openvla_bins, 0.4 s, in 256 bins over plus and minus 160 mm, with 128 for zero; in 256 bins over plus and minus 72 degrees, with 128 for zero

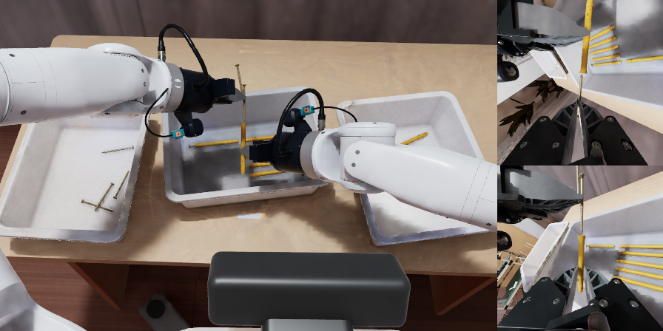R -4 -27 837, -70 -5 71, 71 -5 70, 7. L -15 -129 828, 72 -3 69, -69 4 72, 4. Camera 835, 0 -51 -86

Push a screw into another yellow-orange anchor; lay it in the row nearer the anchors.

128 128 128 128 128 128 0 126 122 129 128 128 128 0
